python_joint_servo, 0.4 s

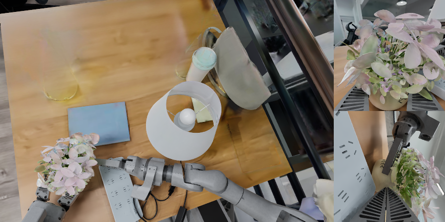R joints -60 9 -43 -62 -81 20 10, 543 382 58, 44 86 -26, 12 23 97, 0. L joints 96 66 8 -61 -61 -17 -54, 539 479 48, 80 -51 -33, -54 -84 0, 105. Camera 408 293 878, 29 -23 -93, -29 -95 14
right.servo_j([-1.046, 0.161, -0.758, -1.074, -1.418, 0.348, 0.180])
right.gripper.move(0.000)
left.servo_j([1.670, 1.159, 0.139, -1.057, -1.061, -0.305, -0.939])
left.gripper.move(0.105)

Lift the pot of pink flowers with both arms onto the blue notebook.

right.servo_j([-1.006, 0.206, -0.770, -0.989, -1.429, 0.330, 0.149])
left.gripper.move(0.066)
